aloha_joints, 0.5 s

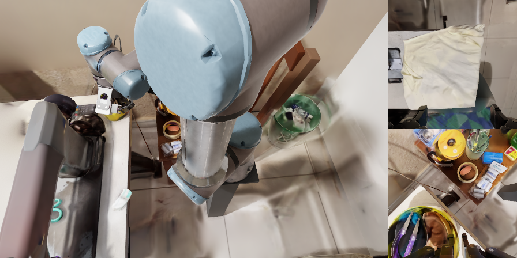R joints 39 -92 138 -140 -90 -95, 342 -487 57, 5 -5 -100, -70 71 -7, 13. L joints 71 -126 113 -102 -81 -15, 376 337 413, 46 1 -89, 2 100 3, 87. Camera 142 14 765, -4 -49 -87, -99 10 -1
[1.238, -2.192, 1.965, -1.782, -1.406, -0.257, 0.99, 0.688, -1.601, 2.404, -2.439, -1.572, -1.659, 0.15]

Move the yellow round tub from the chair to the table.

[1.238, -2.192, 1.965, -1.782, -1.406, -0.257, 0.99, 0.687, -1.627, 2.404, -2.413, -1.572, -1.659, 0.15]
